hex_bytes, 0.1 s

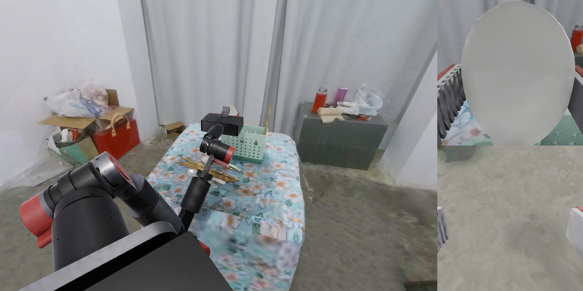R 678 715 -37, 57 69 44, 59 3 -81, 70. L 53 338 821, 31 5 95, 95 -1 -31, 55. Base. Head 53 31. Camera 550, 1 51 86, 100 -1 0

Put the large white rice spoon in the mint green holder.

8008008008008008000007B37FB7FF800800800CD1800800800800800
